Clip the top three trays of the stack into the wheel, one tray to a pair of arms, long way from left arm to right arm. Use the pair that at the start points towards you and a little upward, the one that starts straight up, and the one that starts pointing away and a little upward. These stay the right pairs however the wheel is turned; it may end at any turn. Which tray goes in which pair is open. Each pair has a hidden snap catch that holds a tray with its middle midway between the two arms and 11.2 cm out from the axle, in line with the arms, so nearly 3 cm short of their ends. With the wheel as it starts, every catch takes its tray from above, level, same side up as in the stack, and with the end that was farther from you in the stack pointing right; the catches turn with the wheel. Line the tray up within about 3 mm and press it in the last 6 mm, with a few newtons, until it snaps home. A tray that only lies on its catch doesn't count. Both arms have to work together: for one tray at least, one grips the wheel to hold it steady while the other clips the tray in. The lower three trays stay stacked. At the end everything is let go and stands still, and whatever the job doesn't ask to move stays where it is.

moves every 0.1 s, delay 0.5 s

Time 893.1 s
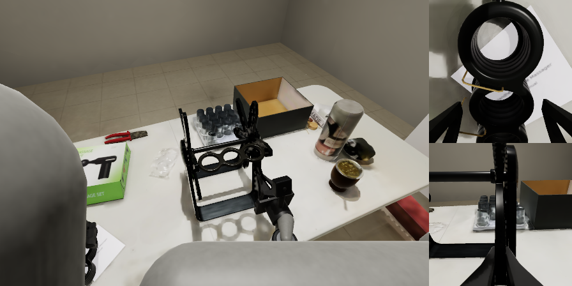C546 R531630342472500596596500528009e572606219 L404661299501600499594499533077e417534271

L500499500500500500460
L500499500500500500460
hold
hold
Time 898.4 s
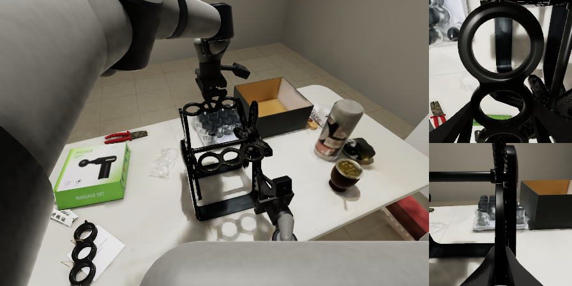C546 R531630342472500596596500528009e572606219 L496598381501600497527497404055e474514303

hold
hold
hold
L500500501
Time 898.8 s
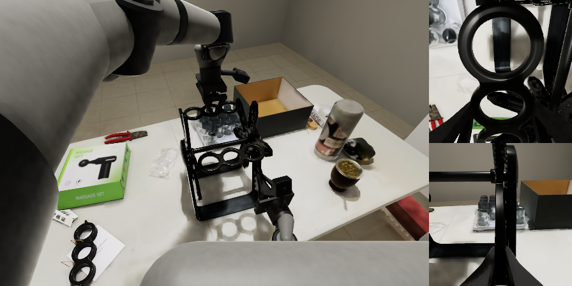C546 R531630342472500596596500528009e572606219 L495600381501600497527497404055e474516304

L500501501
L501503500
L501504499
L501505499
L500505498
L501506497
L500506497
L500508496
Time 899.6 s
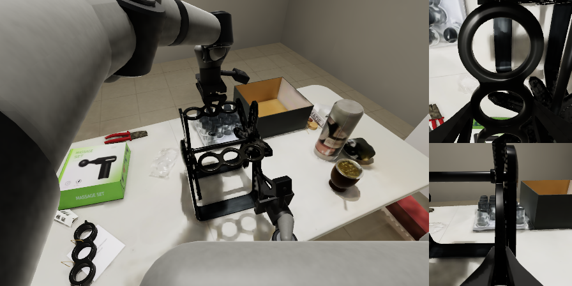C546 R531630342472500596596500528009e572606219 L495601381500600497527497404055e474516304

L500509496
L500510495
L500512494
L500513494
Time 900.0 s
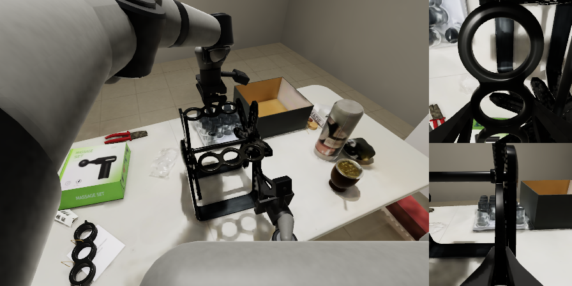C546 R531630342472500596596500528009e572606219 L495601381500600498527498404055e474517304

L500512493
L501513493
L500500500500500500490
hold
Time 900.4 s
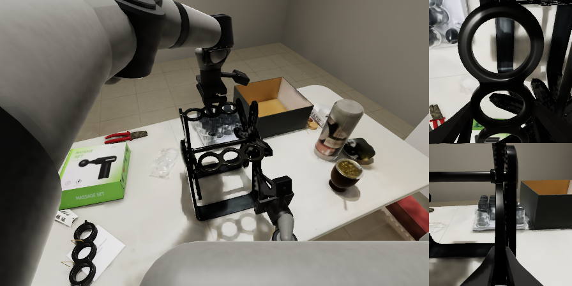C546 R531630342472500596596500528009e572606219 L495602382500600499527499404055e474517304

hold
hold
L500501499500500500524
L500501499500500500524
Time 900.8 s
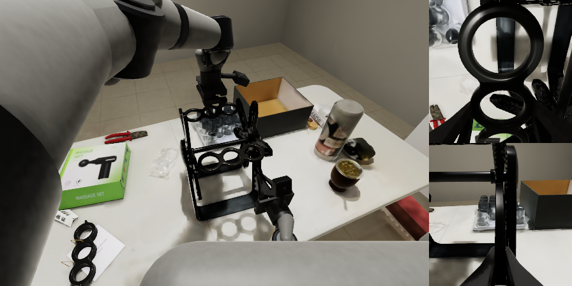C546 R531630342472500596596500528009e572606219 L495602382500600499527499404055e474517304

L500501499500500500522
L501500499499500500505
hold
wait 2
L499486499
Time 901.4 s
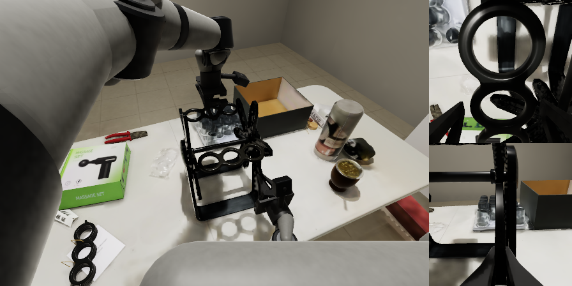C546 R531630342472500596596500528009e572606219 L495603382500600500527500404077e474517304

L497474499
L488455498
L480442496502498500500
L459457491502493500500
L444477487501489500500
L432496483500486501500
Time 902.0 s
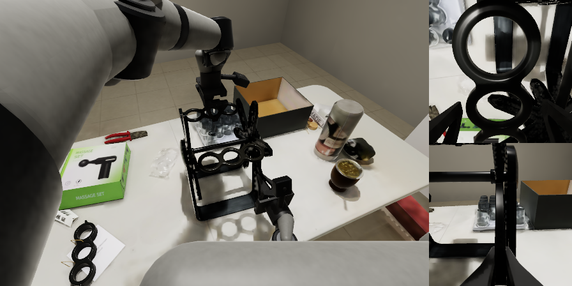C546 R531630342472500596596500528009e572606219 L496600381500600498527498404077e473514303

L432501483500486501500
L438502481501487500500
L440503480501487500500
L443509474501485500500
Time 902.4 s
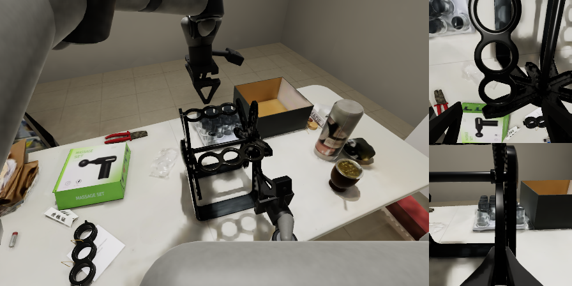C546 R531630342472500596596500528009e572606219 L480585376501600498534498406077e463504296

L446513471501484501500
L454518468500481500500
L459520468500478500500
L466525464500476500500
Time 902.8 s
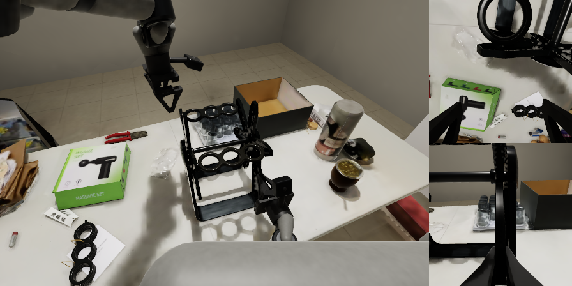C546 R531630342472500596596500528009e572606219 L456589368501600498550498414077e450502290

L469531459499476500500
L470533457499476500500
L470533456499476500500
L471534454499476500500
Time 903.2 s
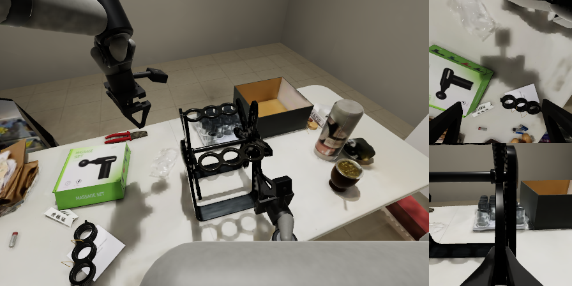C546 R531630342472500596596500528009e572606219 L441594358500600500568500427077e440502283

L471534455499476500500
L472533456499477500500
L473533457499477500500
L474533456500477500500
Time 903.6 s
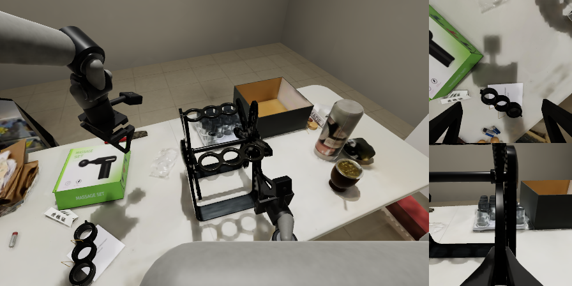C546 R531630342472500596596500528009e572606219 L430606342501600501588500453077e431506277

L473533456500476500500
L473533455499476500500
L473533456499476500500
L475537460499478500500
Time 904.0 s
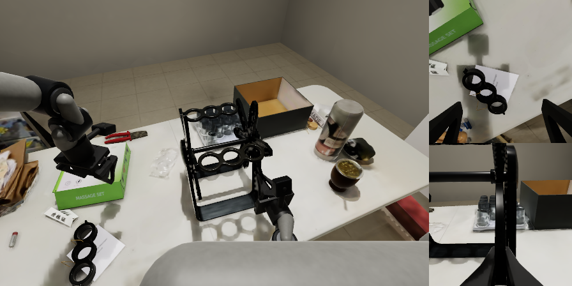C546 R531630342472500596596500528009e572606219 L418621323501600500599499487077e422512269

L476541463499480501500
L485542477499488501500
L494542487498496500500
L500533497
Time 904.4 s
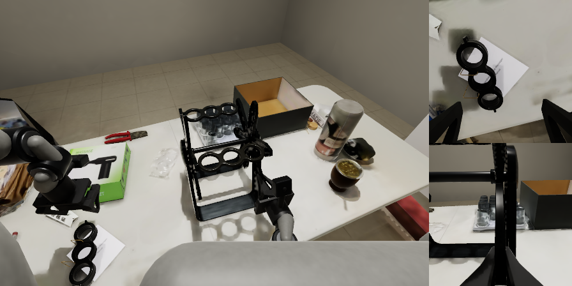C546 R531630342472500596596500528009e572606219 L410633309502600500599498515077e418516265

L505524502
L502511502
L499503502
L500499503
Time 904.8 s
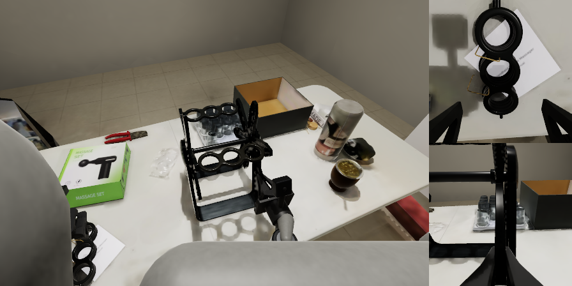C546 R531630342472500596596500528009e572606219 L403651298500600499594500533077e416525266

L499499503
L499499503
L500499502
hold
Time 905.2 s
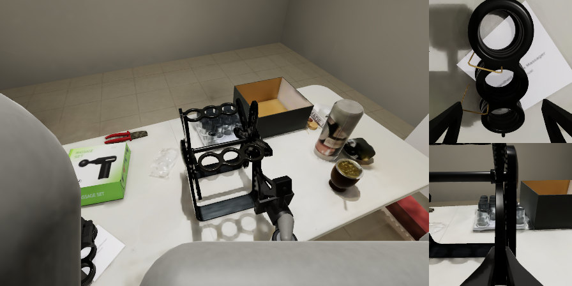C546 R531630342472500596596500528009e572606219 L404655298501600498595500532077e416529269

hold
L501508501
L501516502501500501500
L502518500
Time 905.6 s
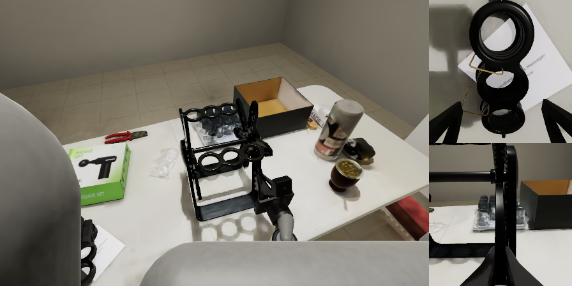C546 R531630342472500596596500528009e572606219 L403655298501600499595500532077e416530270

L503515498
L500509499
L499506500
L500503500
hold
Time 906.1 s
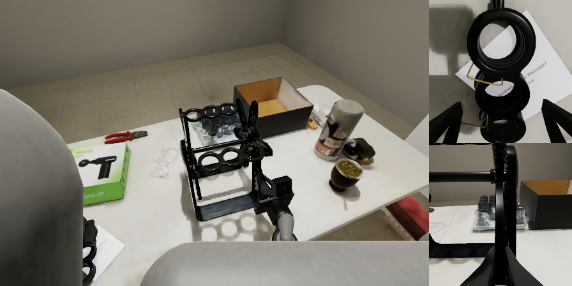C546 R531630342472500596596500528009e572606219 L404661299500600500595500532077e417533271

hold
hold
hold
L499499500500500500460
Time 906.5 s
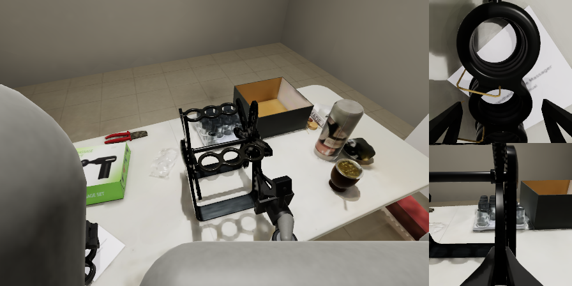C546 R531630342472500596596500528009e572606219 L404663299500600500595500532077e417535272

L500499499500500500460
L500499499500500500460
L500499500500500500460
L500499499500500500460
L500499499500500500460
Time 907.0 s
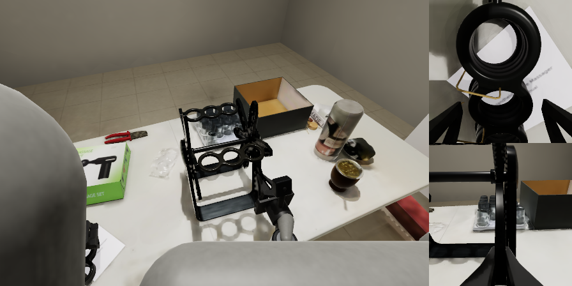C546 R531630342472500596596500528009e572606219 L404663299500600500595500532060e417535273

hold
hold
hold
hold
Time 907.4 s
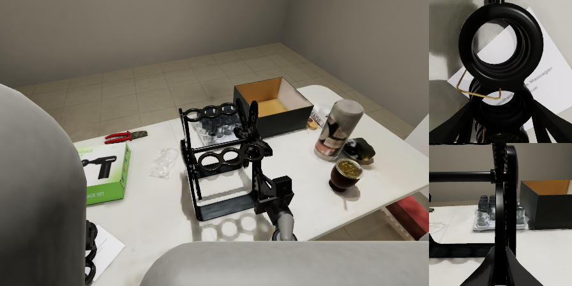C546 R531630342472500596596500528009e572606219 L404663299500600500595500532055e417535272

L500486500
L500473500
L500450504
L498435506
L507434513500508501490
L513440519501516501490
L524448524500523501490
L529450528500524501490
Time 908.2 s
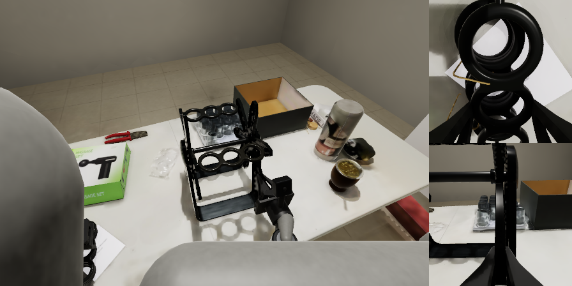C546 R531630342472500596596500528009e572606219 L406651299501600500595499532055e417526267

L529452529501525501490
L533452530501526500490
L532451532501525500490
L532451531500525501490
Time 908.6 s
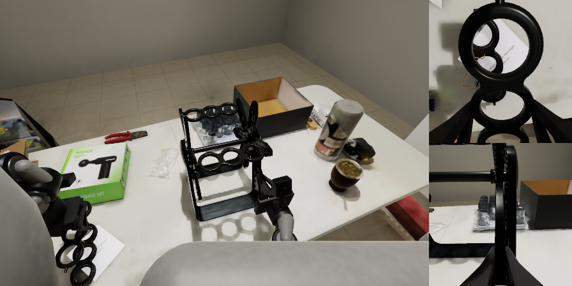C546 R531630342472500596596500528009e572606219 L412629306500600499599500511055e418513261

L532451530500526501490
L532452529500526501490
L531452529501525501490
L532452529501525501490
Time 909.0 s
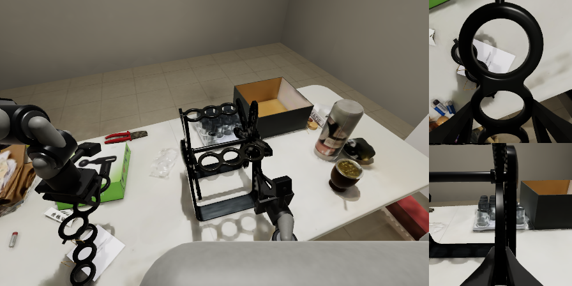C546 R531630342472500596596500528009e572606219 L423614316501600499598499481055e421506261

L535456527500525501490e523478508
L537458527500525502490e525479509
L541463528501523502490
L543467528501521501490
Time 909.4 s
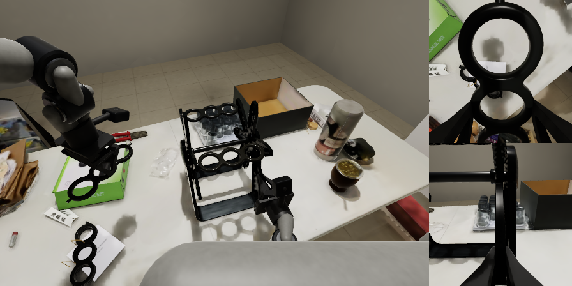C546 R531630342472500596596500528009e572606219 L437593329501600499583499444055e428498263

L552473527501518500490
L557477527501514500490
L562484524500513500490
L563490523499512501490
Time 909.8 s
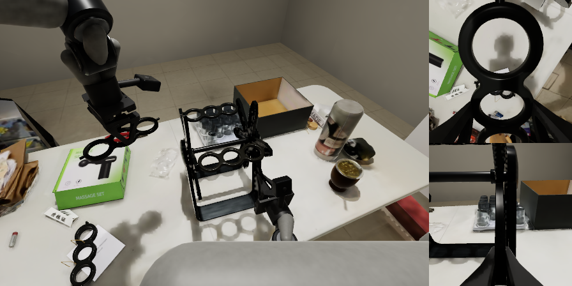C546 R531630342472500596596500528009e572606219 L450580337500600498564498423055e435492267

L563494521499512501490
L563496520499512501490
L553504516499510500490
L543512514500508500490
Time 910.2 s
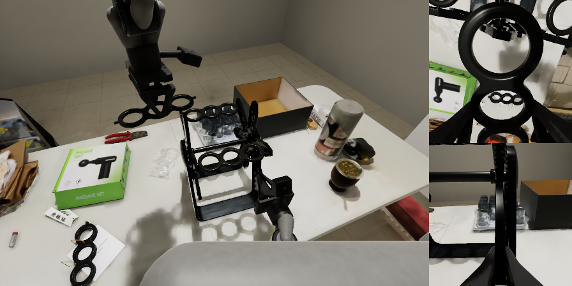C546 R531630342472500596596500528009e572606219 L472571348501600499545499411055e446490275

L522523506499504501490
L506527503
L499521502
L498515501
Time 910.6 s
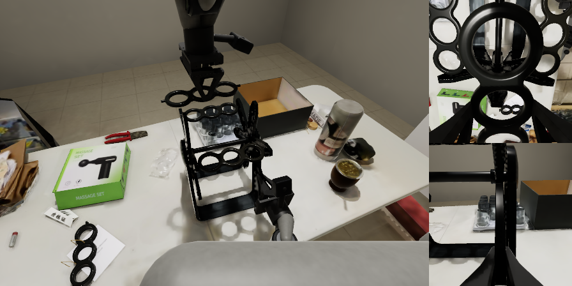C546 R531630342472500596596500528009e572606219 L499569357501600499529498404055e459492286

L498507501
L498503500
hold
hold
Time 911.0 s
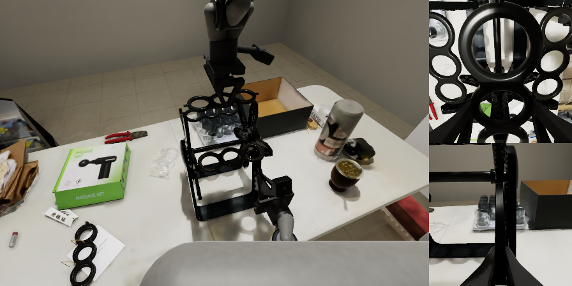C546 R531630342472500596596500528009e572606219 L502577359501600498527498404055e463495291

L499503499
L499506498
L500513497
L499518498
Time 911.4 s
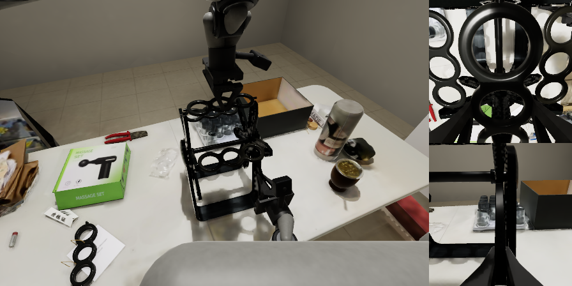C546 R531630342472500596596500528009e572606219 L502578359501600498527498404055e463497292

L499517498
L500514498
L500507499
L499503499
hold
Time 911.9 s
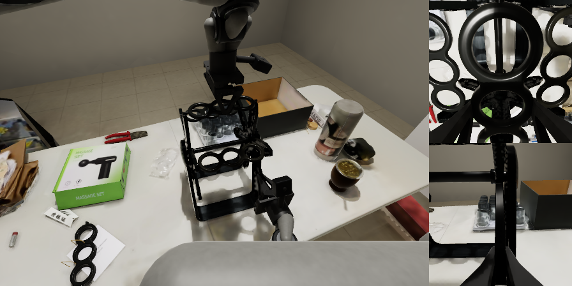C546 R531630342472500596596500528009e572606219 L502582359501600499527499404055e463498293

hold
hold
hold
L498501499
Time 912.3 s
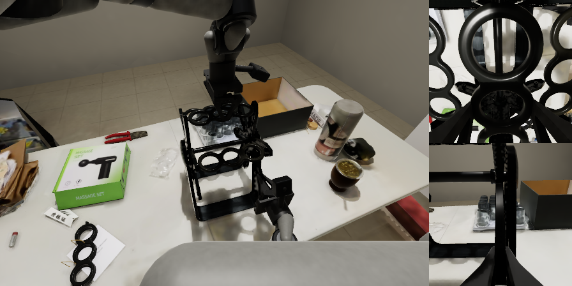C546 R531630342472500596596500528009e572606219 L503586358501600498527498404055e462500294

L498502499
L499503499
L499504499
L500505499
L500505498
L500506497
L499507496
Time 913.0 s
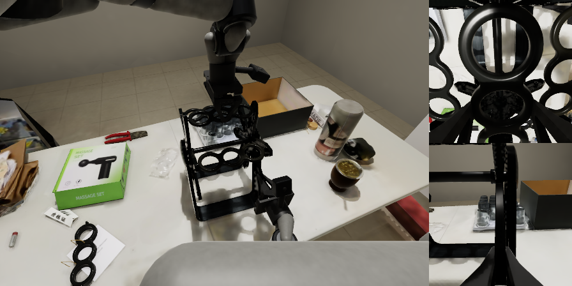C546 R531630342472500596596500528009e572606219 L502586358500600499527499404055e462500294

L500508495
L500508495
L500508494
L500510494
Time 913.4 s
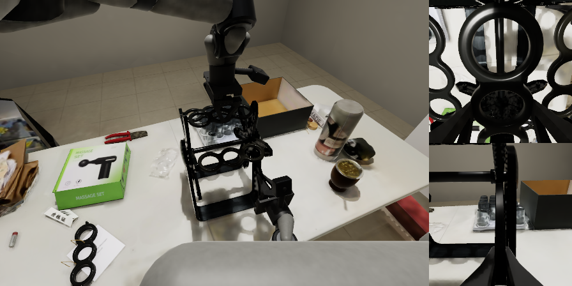C546 R531630342472500596596500528009e572606219 L502587358500600500527500404055e462501295

L500500500500500500490
hold
hold
hold
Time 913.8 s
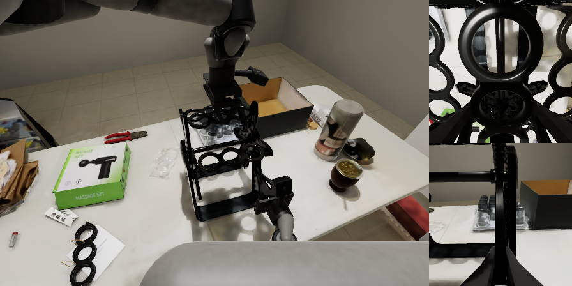C546 R531630342472500596596500528009e572606219 L502588358500600500527500404055e462501295

R500499500500500500532 L500501500500500500524
R500499500500500500532 L500501500500500500524
R500499500500500500527 L500501500500500500523
R500499500500500500507 L500499500500500500505
hold
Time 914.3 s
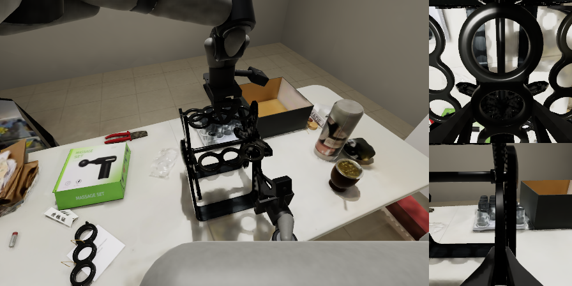C546 R531630342472500596596500528009e572606219 L502588358500600501527501404055e461501295

hold
hold
R502499493 L500490500
R504499486 L500481500
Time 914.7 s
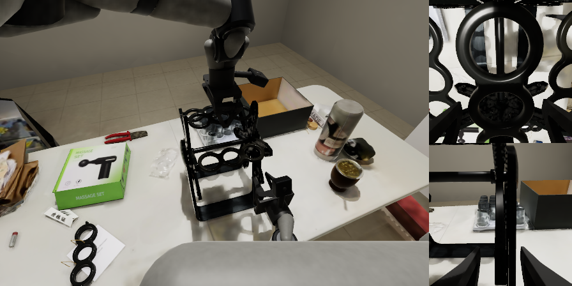C546 R531630342472500596596500528040e572606218 L502589358500600500527500404078e461501295

R507502473 L500466500
R510502465 L499456501
R509503468 L499459503
R507503475 L499468503
R505501488 L498483502
R505500496 L498492502
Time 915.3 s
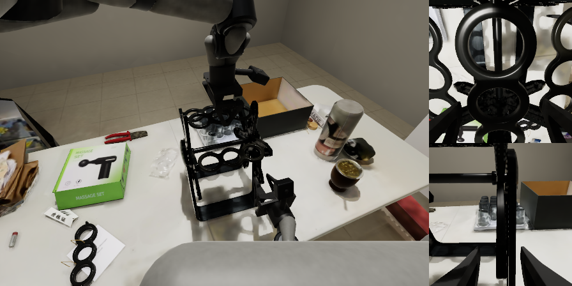C546 R533629336472500596596500528040e574603214 L503582357500600498527498404078e462498293

R505499500 L499497501
R504499500 L499497501
R504499500 L498497501
R503499500 L499497501
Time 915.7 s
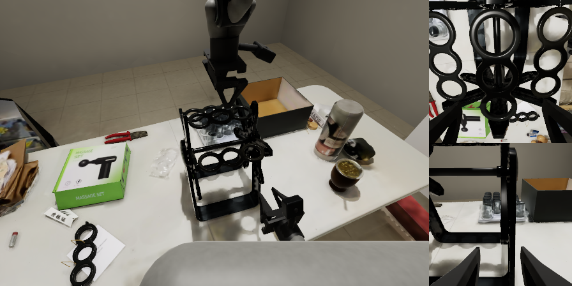C546 R534630328470501595595500530040e576600208 L503572357500600499527499404078e463494289

R502500500 L499497502
L499498501
hold
hold
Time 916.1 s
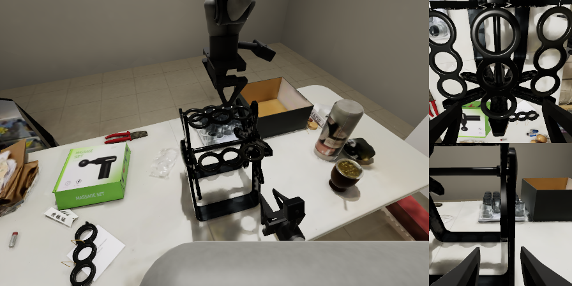C546 R534630328471501596596500529040e576600208 L503572357500600499527499404078e463493289

hold
hold
hold
hold
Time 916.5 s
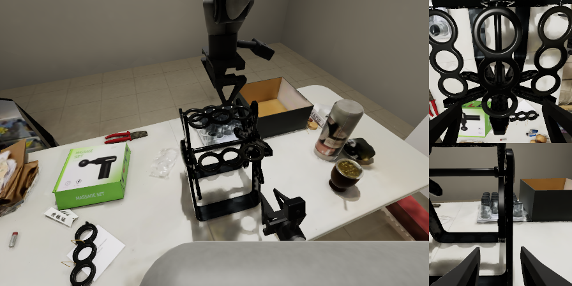C546 R535630328472500596596500528040e576600208 L502572358500600499528499404078e463493289

hold
hold
hold
hold
